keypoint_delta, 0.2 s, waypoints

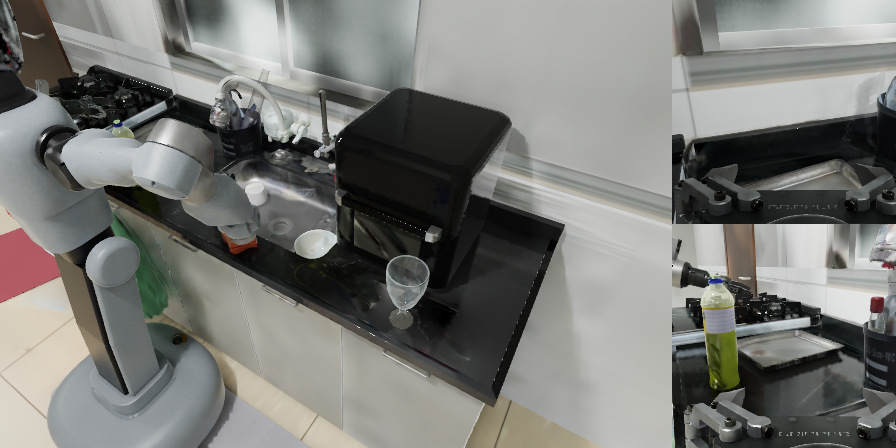R -395 725 1019, -51 17 84, 85 1 52, 101. L -779 695 1418, 72 27 64, 66 2 -75, 102. Camera 989, -1 67 74, 100 1 0

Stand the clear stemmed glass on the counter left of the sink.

R522499476506501513522499502
